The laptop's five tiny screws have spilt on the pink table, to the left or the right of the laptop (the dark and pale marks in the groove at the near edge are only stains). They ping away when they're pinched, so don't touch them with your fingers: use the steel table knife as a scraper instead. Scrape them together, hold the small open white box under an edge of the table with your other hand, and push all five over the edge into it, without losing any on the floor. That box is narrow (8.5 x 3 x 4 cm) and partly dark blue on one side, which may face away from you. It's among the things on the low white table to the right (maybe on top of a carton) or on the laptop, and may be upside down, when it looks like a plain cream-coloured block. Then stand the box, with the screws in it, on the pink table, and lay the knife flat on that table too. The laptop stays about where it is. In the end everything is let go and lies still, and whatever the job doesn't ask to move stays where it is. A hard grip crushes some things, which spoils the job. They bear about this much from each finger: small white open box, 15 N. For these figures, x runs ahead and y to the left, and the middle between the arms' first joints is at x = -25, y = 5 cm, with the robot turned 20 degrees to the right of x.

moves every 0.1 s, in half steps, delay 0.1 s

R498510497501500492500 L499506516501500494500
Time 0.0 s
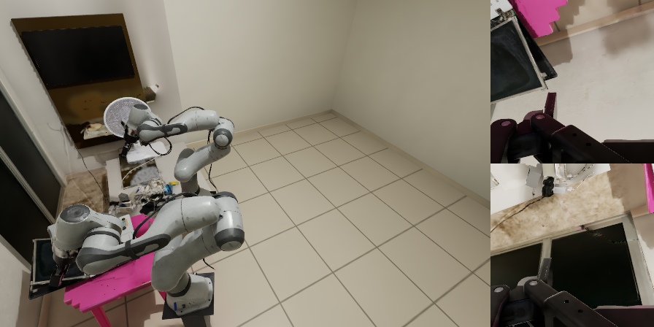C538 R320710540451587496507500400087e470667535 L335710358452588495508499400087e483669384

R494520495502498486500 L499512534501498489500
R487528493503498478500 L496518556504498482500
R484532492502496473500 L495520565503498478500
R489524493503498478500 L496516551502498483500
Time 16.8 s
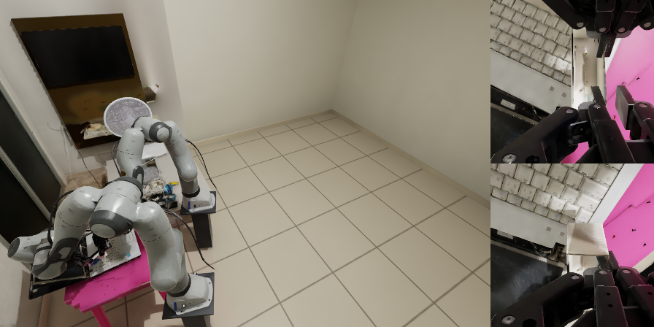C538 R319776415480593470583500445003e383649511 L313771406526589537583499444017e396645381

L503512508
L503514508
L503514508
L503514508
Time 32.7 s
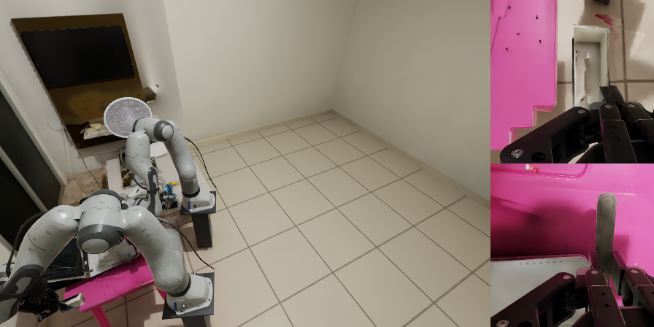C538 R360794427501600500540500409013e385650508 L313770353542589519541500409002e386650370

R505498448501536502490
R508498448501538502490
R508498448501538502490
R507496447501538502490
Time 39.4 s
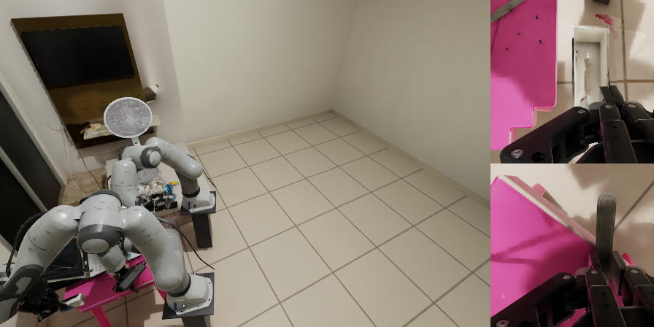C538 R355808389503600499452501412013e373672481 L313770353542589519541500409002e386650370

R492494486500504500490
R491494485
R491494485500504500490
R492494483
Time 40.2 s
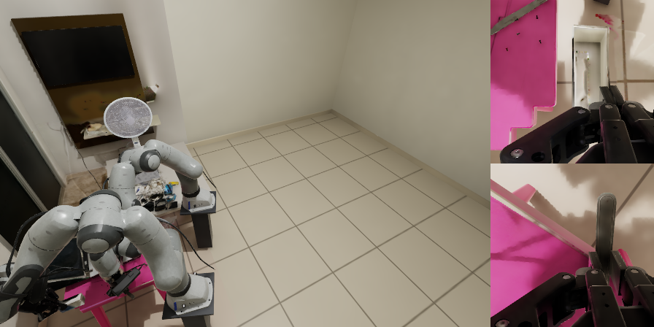C538 R351808384503600499448500415013e372675479 L313770353542589519541500409002e386650370

R493494485500504500490
R493494485
R491494485500504500490
R491494485
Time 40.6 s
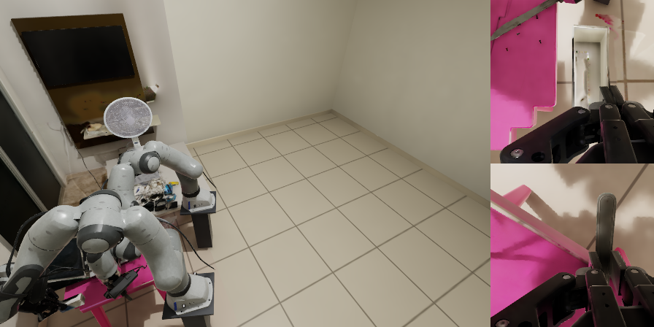C538 R348808382503600499446500416013e371677478 L313770353542589519541500409002e386650370

R491494485500504500490
R492494483
R491494485500504500490
R492494486
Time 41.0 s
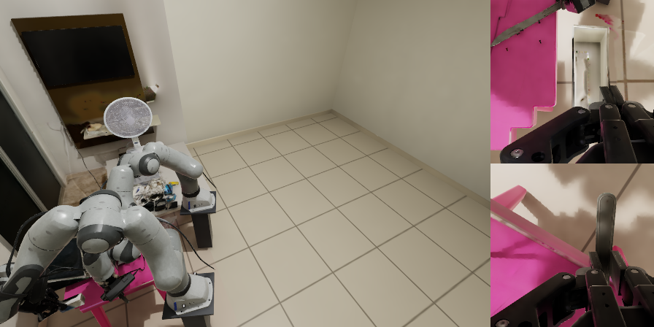C538 R346808380502600499444500417013e371679477 L313770353542589519541500409002e386650370

R492494486499504498490
R496494488
R496494488
R496494488500502500490
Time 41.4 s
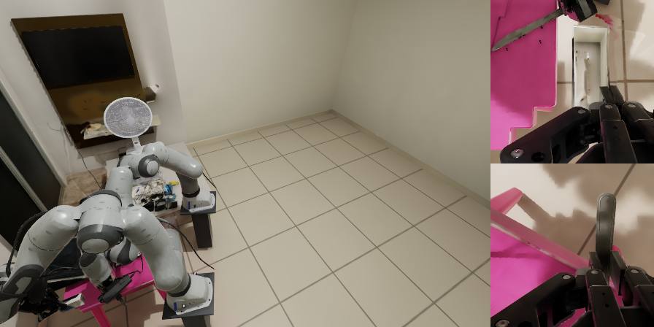C538 R345808378503600498442500418013e370680476 L313770353542589519541500409002e386650370

R496494488
R499494493
R503494498
R503494498
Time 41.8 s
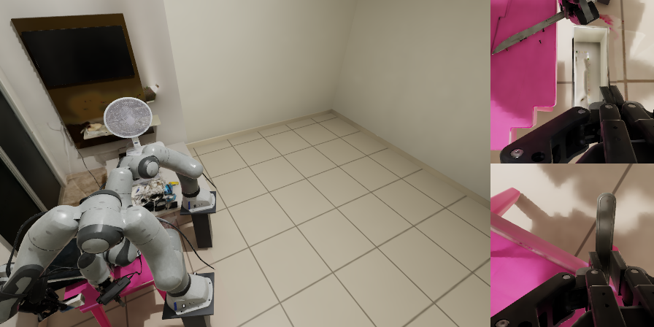C538 R344808377503600498442500419013e370681475 L313770353542589519541500409002e386650370

R503494498
R503494498
R502494499
R500494500
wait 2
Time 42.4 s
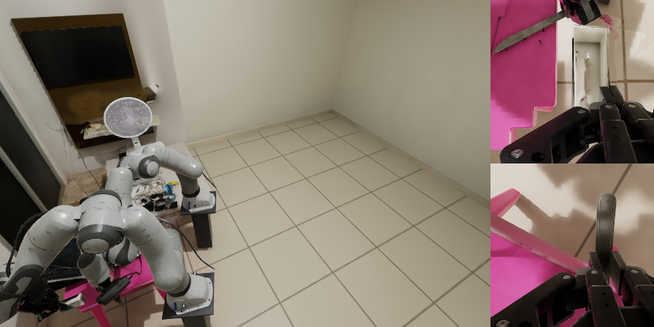C538 R344808377503600498442500419013e371681475 L313770353542589519541500409002e386650370

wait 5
R506494505500498500490
R513486510501496502490
R515484516501488502490
R512490519500480500490
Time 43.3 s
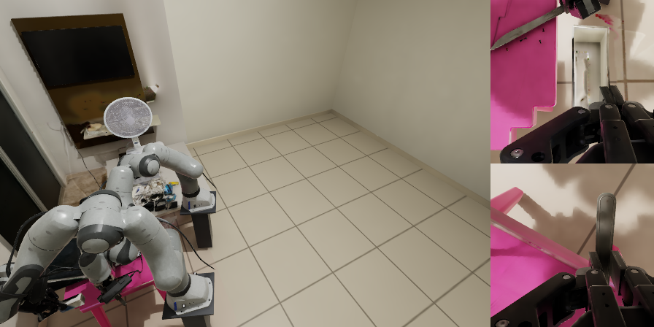C538 R346805378502600499445500416013e371678477 L313770353542589519541500409002e386650370

R508496527500472500490
R508496529500466500490
R506494534500466500490
R503496533500466500490
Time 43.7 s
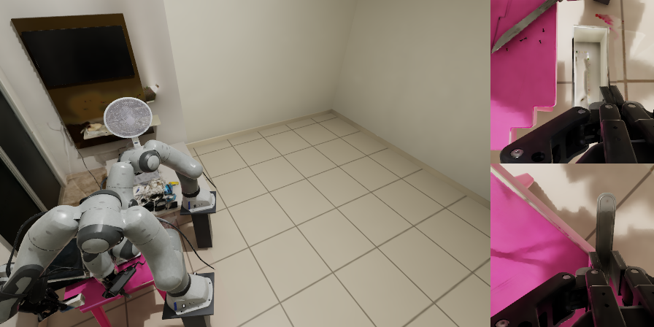C538 R348804384503600500466501406013e371674480 L313770353542589519541500409002e386650370

R494500538498464501490 L509520505
R494502538498464501490 L518540514
R491500535498470501490 L526560520
R490498530500472500490 L526564523
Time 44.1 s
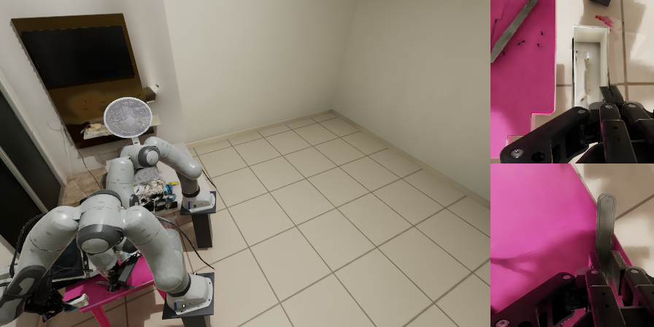C538 R347804393502600501494501400013e370671485 L317778356542589518541499409002e385651371

R491498525500476500490 L522554521
R490500526500478500490 L522554521
R486500528500476500490 L523558523
R486500528497478500490 L524562524
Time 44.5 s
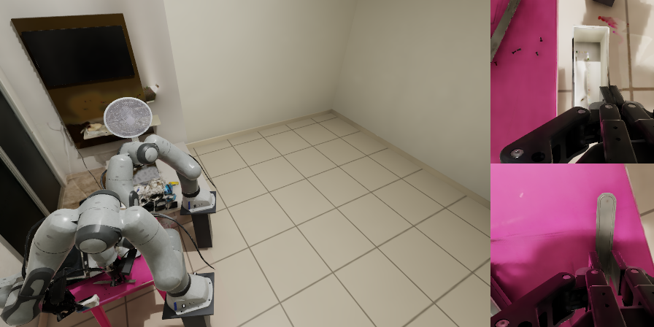C538 R345804398503600502510501400013e369669488 L322788359542589518541499409002e383652371

R484500528497478500490 L523564523
R482502529498474501490 L523560523
R484502525500478500490 L520552520
R485502519500482500490 L515550516
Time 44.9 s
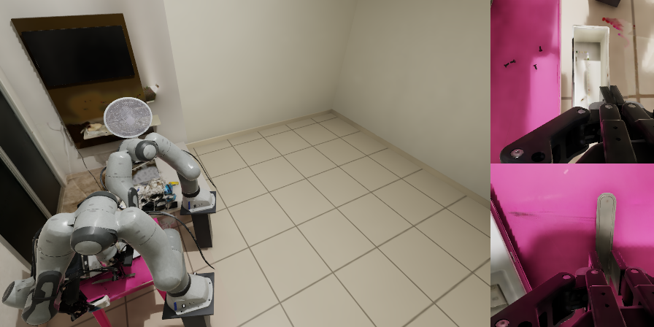C538 R341805404503600501528501404013e367667492 L328801364542589518541499409002e379654371

R488502517500484500490 L510544513
R488502514500486500490 L509542511
R491502512498490501490 L503534508
R493504508498494501490 L501526504
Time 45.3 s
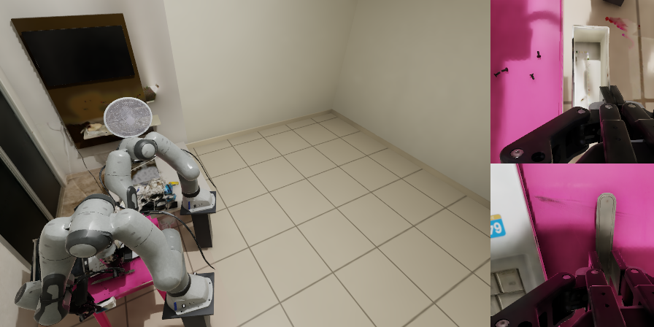C538 R339806407503600502536500407013e366667494 L329809366542589518541499409002e375656370

R496506505498496501490 L500522503
R497504502500496500490 L500518503
R496504501 L497516502
R497508500 L497516502
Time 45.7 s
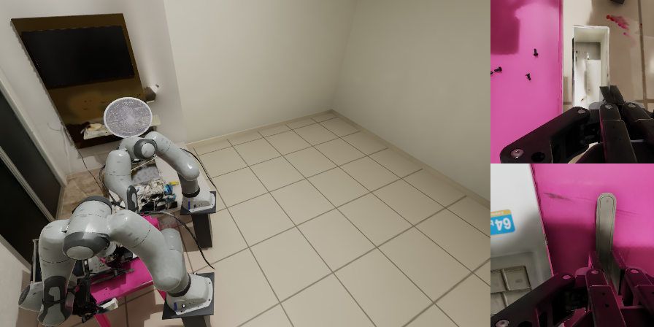C538 R339806408503600502538500407013e365667494 L330812366542589518541499409002e373658370

R499508498 L497518502
R498508497 L497518502
R496506495 L497512502
R496506495 L497506502
